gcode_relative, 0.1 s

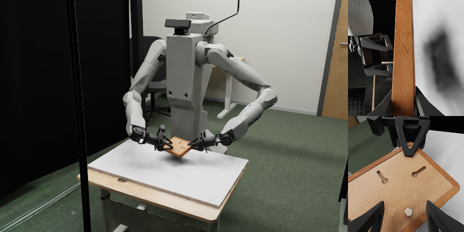R 507 139 98, -57 73 -38, 82 55 -17, 49. L 447 234 91, 41 -88 -24, -25 15 -96, 22. Camera 1937 908 871, -83 -44 -34, -46 89 0

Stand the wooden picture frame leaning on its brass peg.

T1 G91 G1 X1.3 Y-1.9 Z1.3 A0.0 B0.0 C0.0 S65.2
T2 G91 G1 X-0.5 Y-0.1 Z-0.6 A0.3 B0.2 C0.4 S12.4
